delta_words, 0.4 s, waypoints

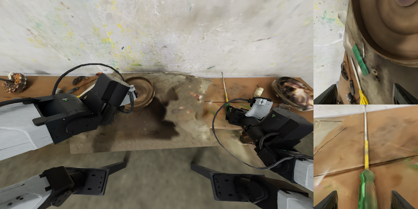R 373 389 183, 22 49 84, 97 0 -25, 56. L -201 321 221, -32 59 74, 28 80 -52, 58. Camera 451, -1 88 47, 100 2 0

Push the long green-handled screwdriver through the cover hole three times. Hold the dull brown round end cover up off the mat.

R right 0 close 1 L right 79 down 51 near 64 tipaway 15 cw 19 tipleft 7 open 1
